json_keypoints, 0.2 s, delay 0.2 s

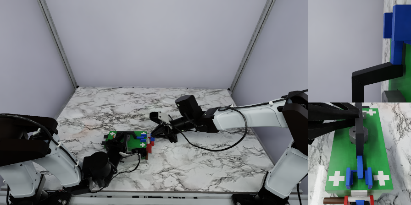R 220 -4 133, 0 86 -51, 100 -1 -1, 7. L 210 117 139, 97 -25 0, 0 1 -100, 9. Camera -175 -1 643, 76 0 -65, 1 -100 1
{"right": {"points": [220.1, -107.5, 194.8, 206.3, -4.4, 133.6, 233.4, -4.5, 133.2]}, "left": {"points": [93.3, 146.4, 139.6, 209.6, 117.0, 124.9, 209.6, 116.9, 154.0]}}

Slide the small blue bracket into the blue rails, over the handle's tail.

{"right": {"points": [220.0, -101.1, 200.7, 211.4, 3.2, 141.0, 231.3, 2.9, 141.1]}, "left": {"points": [93.2, 146.4, 139.5, 209.6, 116.9, 129.3, 209.6, 116.8, 149.3]}}
